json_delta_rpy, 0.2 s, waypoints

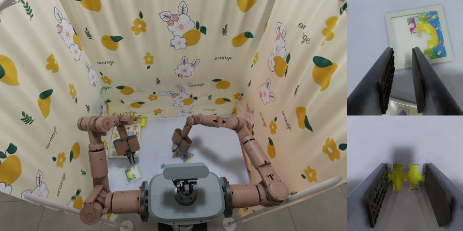R 383 24 21, -22 30 -93, 80 60 0, 37. L 309 321 84, -47 -12 -87, -23 97 -1, 17. Camera -164 35 1288, 57 -1 -82, -5 -100 -3

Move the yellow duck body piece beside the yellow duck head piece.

{"right": {"position": {"x": -0.1, "y": -0.1, "z": -3.8}, "rotation": {"roll": -0.2, "pitch": -0.3, "yaw": 0.2}, "grip": 0.44}, "left": {"position": {"x": -0.3, "y": 2.2, "z": -0.4}, "rotation": {"roll": 0.0, "pitch": -0.1, "yaw": 0.1}, "grip": 0.19}}
